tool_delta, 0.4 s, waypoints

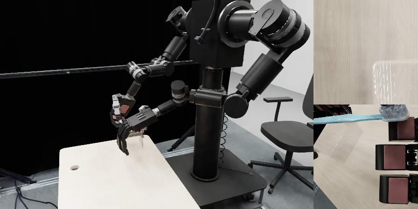R -226 602 1320, -68 31 -66, 26 95 18, 15, tips -22 93 159, -32 118 148, -41 124 111, -38 144 87. L -101 622 1177, -58 52 62, 32 -55 77, 96, tips -36 -92 160, 22 -200 200, 14 -222 174, 5 -238 143. Camera 804, 0 34 94, 100 0 0

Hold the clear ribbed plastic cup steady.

R493499502500500500499t500500500i500500500m500500500r500500500 L499501500500500500499t499500500i500500500m501500500r501500500
